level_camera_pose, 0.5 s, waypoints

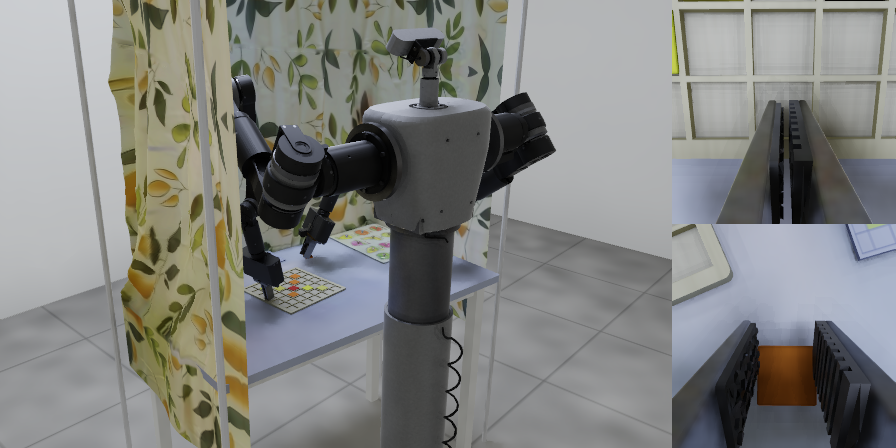R -101 838 2015, -41 90 -16, -38 -1 93, 24. L -197 854 1736, 17 97 18, 72 0 -69, 3. Camera 875, 0 34 94, 100 0 0
R475709754459590484462499593024 L451714684517597518572500431003

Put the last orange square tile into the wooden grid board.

R471707727456586476447497585019 L451714684517597518572500431001
